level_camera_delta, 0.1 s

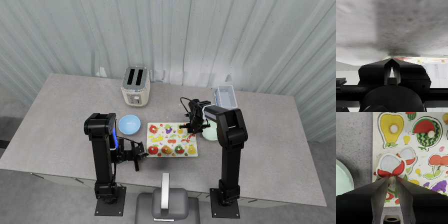R 158 964 440, -10 99 -9, -99 -11 -10, 11. L -98 1020 331, 80 55 22, -26 -1 97, 0. Camera 1037, 2 86 52, 100 -2 0

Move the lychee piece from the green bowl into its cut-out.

R492505501495522498489 L492510499497497507500
